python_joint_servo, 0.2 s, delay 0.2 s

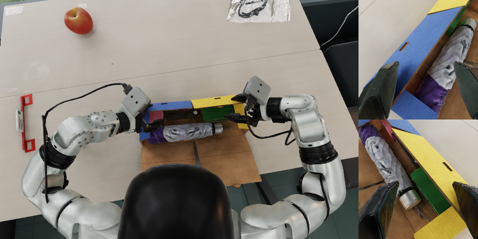R joints -38 -61 7 -8 35 52 66, 290 -140 121, 25 73 -64, 88 -45 -16, 58. L joints -44 65 -15 -28 -87 66 1, 274 67 116, 43 -66 -62, -76 -63 15, 59. Camera 76 3 671, 31 0 -95, 0 -100 0
right.servo_j([-0.671, -1.073, 0.130, -0.147, 0.609, 0.911, 1.146])
right.gripper.move(0.058)
left.servo_j([-0.762, 1.133, -0.264, -0.488, -1.523, 1.160, 0.018])
left.gripper.move(0.059)

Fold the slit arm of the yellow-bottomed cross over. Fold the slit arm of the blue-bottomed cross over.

right.servo_j([-0.472, -1.069, 0.053, -0.247, 0.620, 0.837, 1.098])
left.servo_j([-0.570, 1.135, -0.226, -0.629, -1.470, 1.083, 0.036])
left.gripper.move(0.058)
